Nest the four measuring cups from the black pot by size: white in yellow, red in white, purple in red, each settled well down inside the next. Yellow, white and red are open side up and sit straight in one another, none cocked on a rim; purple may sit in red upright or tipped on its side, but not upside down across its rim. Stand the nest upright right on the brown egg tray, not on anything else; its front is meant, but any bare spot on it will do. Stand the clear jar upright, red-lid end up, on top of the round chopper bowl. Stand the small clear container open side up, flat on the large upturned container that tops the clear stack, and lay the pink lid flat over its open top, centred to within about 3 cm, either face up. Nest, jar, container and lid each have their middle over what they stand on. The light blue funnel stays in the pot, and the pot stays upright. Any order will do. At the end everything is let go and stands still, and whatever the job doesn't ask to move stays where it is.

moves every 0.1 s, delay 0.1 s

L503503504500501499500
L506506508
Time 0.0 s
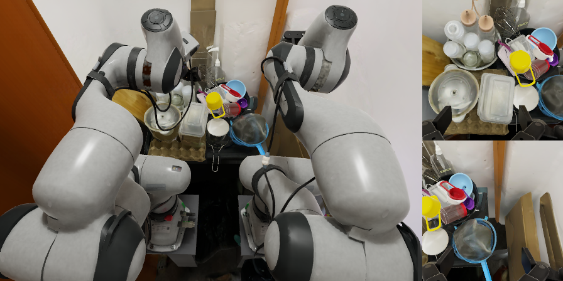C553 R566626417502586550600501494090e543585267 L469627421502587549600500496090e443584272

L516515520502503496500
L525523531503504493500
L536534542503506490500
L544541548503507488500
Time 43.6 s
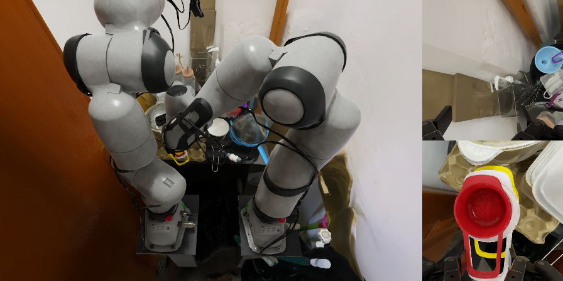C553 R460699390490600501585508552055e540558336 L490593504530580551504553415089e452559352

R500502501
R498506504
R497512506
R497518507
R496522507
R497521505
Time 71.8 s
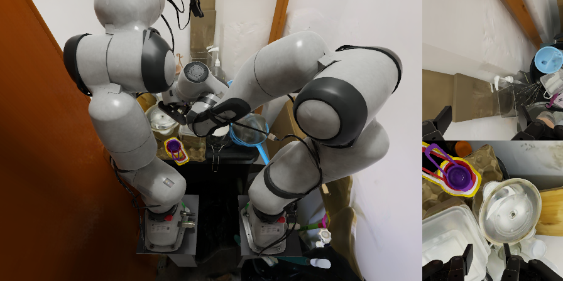C553 R463665425471585544426451546044e554557325 L490593505530580551504553415089e452559352

R522502540492550520500
R519501542493551519500
R517501544494551518500
R514501545495552516500
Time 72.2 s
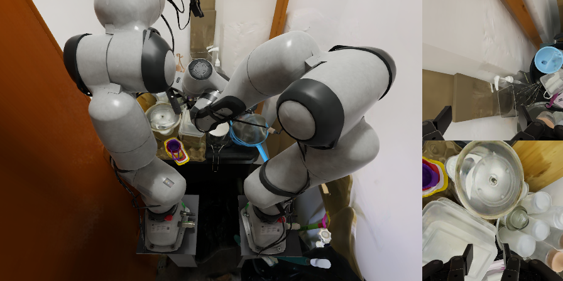C553 R470665435478583551469444577044e548557324 L490593505530580551504553415089e452559352

R513502544495552515500
R510502544495553512500
R507501543495553511500
R502501542496553509500
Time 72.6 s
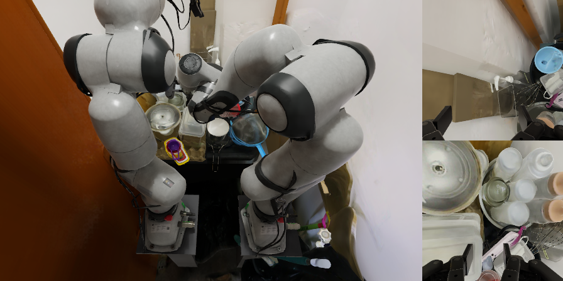C553 R474665447493583555521447583044e541557330 L490593505530580551504553415089e452559352

R498502542496553507500
R494503541496554505500
R491505541495554504500
R490510543495554503500
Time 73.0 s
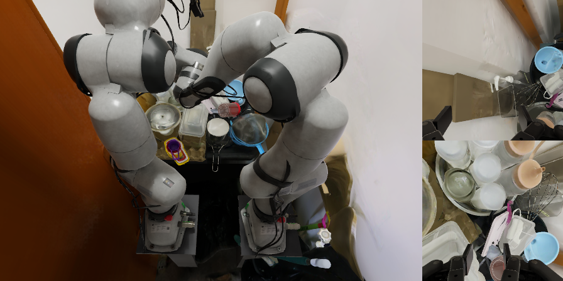C553 R476665457517586549564453561044e536559343 L490593505530580551504553415089e452559352

R490515543495553503500
R496530539496540502500
R502542533497528501500
R506540523499516500500
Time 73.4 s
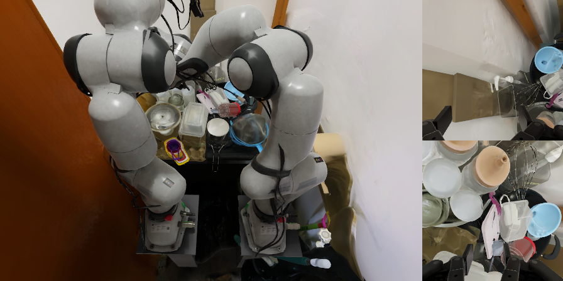C553 R475668466533588534585457530044e531566362 L490593505530580551504553415089e452559352

R508530514500509500500
R503512505501505500500
R499498501502503500500
R497492499502503500500
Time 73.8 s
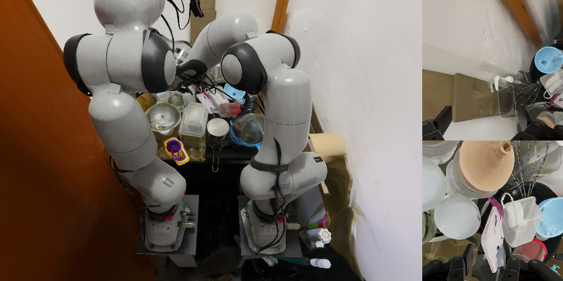C553 R478681473536589527588458521044e529573373 L490593505530580551504553415089e452559352

R498492498502503500500
R499493498502503500500
R500494497502503500500
R500494497502503499500
